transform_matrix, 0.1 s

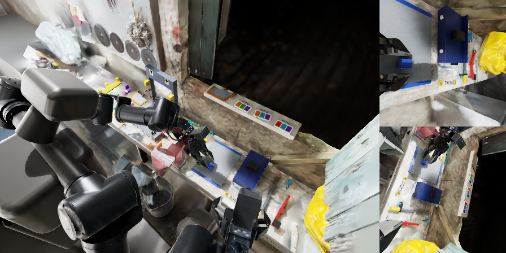R 259 -442 234, 78 27 -57, 35 -93 4, 107. L 402 -233 39, 5 -76 -65, -100 -7 1, 34. Camera 12 -461 824, 48 41 -77, 65 -76 0
right matrix: 0.523 0.353 0.776 0.259 0.230 -0.935 0.271 -0.442 0.821 0.037 -0.570 0.234; gripper: 0.107
left matrix: 0.057 -0.997 0.047 0.402 -0.643 -0.073 -0.763 -0.233 0.764 0.014 -0.645 0.039; gripper: 0.034

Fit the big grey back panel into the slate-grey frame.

left matrix: 0.050 -0.998 0.044 0.403 -0.643 -0.066 -0.763 -0.237 0.765 0.010 -0.644 0.038
